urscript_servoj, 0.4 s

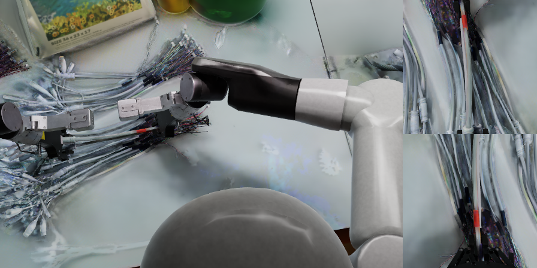R joints 77 20 -98 -81 48 39 33, 407 81 66, 0 48 -88, 100 1 0, 12. L joints -99 60 127 -86 -30 10 -56, 407 310 71, 0 -26 -96, -100 5 -1, 33. Camera 108 23 1088, 25 -5 -97, -19 -98 0
servoj([1.3374, 0.3427, -1.7178, -1.4130, 0.8402, 0.6815, 0.5716]) # right
rq_move(213) # right
servoj([-1.7289, 1.0549, 2.2156, -1.4995, -0.5152, 0.1691, -0.9741]) # left
rq_move(133) # left

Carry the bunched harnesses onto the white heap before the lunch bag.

servoj([1.3070, 0.3288, -1.7342, -1.3839, 0.8270, 0.6534, 0.5618]) # right
rq_move(255) # right
servoj([-1.6848, 1.0299, 2.2182, -1.4701, -0.5170, 0.1473, -0.9402]) # left
rq_move(255) # left
